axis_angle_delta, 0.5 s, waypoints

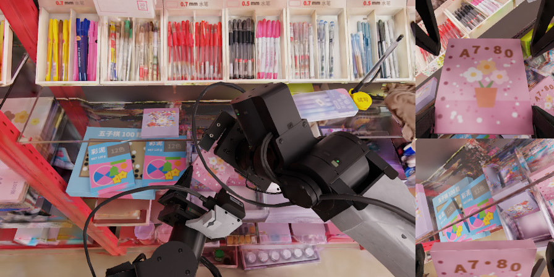R 286 -38 280, 60 33 -73, -28 -76 -58, 97. L 232 4 249, 96 -28 -5, -25 -79 -56, 74. Camera 5 8 712, 57 -2 -82, -2 -100 1

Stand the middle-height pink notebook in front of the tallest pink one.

right position: 0.2 0.2 0.0; rotation: -0.01 -0.73 0.68 0.6; gripper: 9.8
left position: 0.0 0.0 0.0; rotation: 0.93 0.36 0.00 0.1; gripper: 6.8
